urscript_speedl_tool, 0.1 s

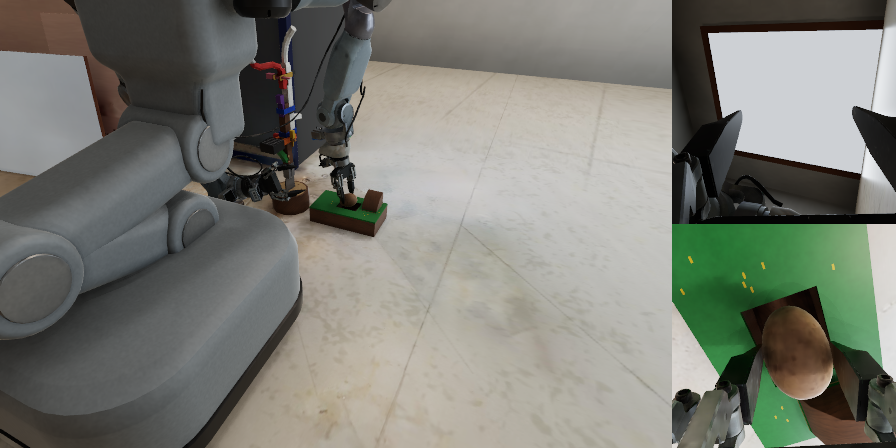R 40 671 1162, 17 99 -3, 64 -9 77, 45. L -104 521 1008, 87 -34 -37, 31 94 -14, 72. Camera 755, 0 56 83, 100 0 0

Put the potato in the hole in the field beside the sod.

speedl(in_tool([0.005, -0.006, 0.030, 0.00, 0.00, 0.00]), a=5) # right
rq_move(255) # right
speedl(in_tool([0.000, 0.000, 0.000, 0.00, 0.00, 0.00]), a=5) # left
rq_move(75) # left
